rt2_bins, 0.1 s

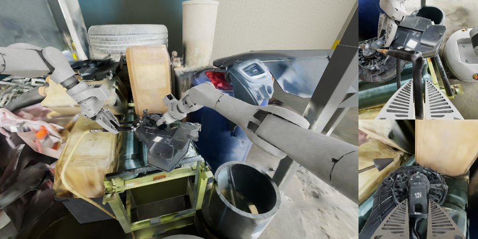R 759 124 730, 52 48 -71, 67 -74 -1, 48. L 585 314 813, 8 -42 -90, -100 -2 -8, 26. Base. Camera 46 24 1221, 84 0 -55, 0 -100 1

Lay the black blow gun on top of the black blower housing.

0 128 128 128 128 128 128 247 128 128 128 128 128 128 254 128 128 128
